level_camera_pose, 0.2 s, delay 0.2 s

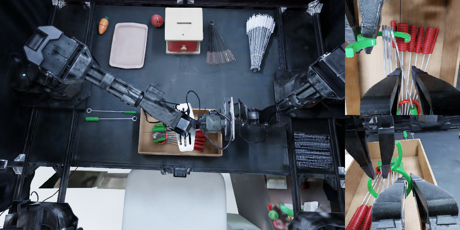R 98 734 173, -100 9 4, 4 2 100, 3. L 56 746 127, 27 96 1, 4 0 -100, 12. Camera 831, -1 97 25, 100 1 0
R525683293400509504504502600003 L514686282527596501504500400012

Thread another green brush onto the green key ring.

R525683293400509504504502600000 L498680285523597500504499400014
